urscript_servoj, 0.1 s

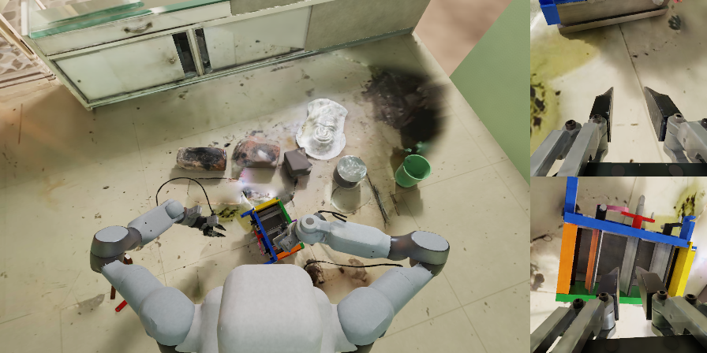R joints -4 38 -61 123 -17 -30 -56, 324 -72 269, 16 26 -95, 74 61 29, 19. L joints 5 -41 80 -65 -45 -11 49, 368 188 114, -14 -66 -74, -98 -4 21, 31. Camera 46 15 1509, 41 -2 -91, 0 -100 2
servoj([-0.0644, 0.6566, -1.0714, 2.1392, -0.2958, -0.5205, -0.9804]) # right
rq_move(208) # right
servoj([0.0826, -0.7088, 1.3958, -1.1418, -0.7922, -0.1948, 0.8599]) # left
rq_move(177) # left

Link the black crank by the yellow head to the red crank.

rq_move(206) # right
servoj([0.0201, -0.7335, 1.4349, -1.1477, -0.6548, -0.1586, 0.8384]) # left
rq_move(173) # left
